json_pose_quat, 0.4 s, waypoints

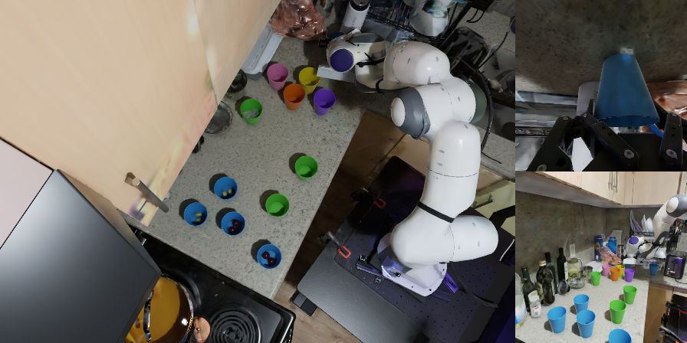R 602 -511 67, 30 -61 -73, 90 44 0, 78. Camera 285 389 1424, 17 -22 -96, -79 -61 0
{"arm": {"position": [0.602, -0.511, 0.067], "rotation": [0.310, 0.491, 0.791, -0.192], "gripper": 0.078}}

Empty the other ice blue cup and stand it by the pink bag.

{"arm": {"position": [0.618, -0.498, 0.063], "rotation": [0.318, 0.462, 0.807, -0.183], "gripper": 0.038}}
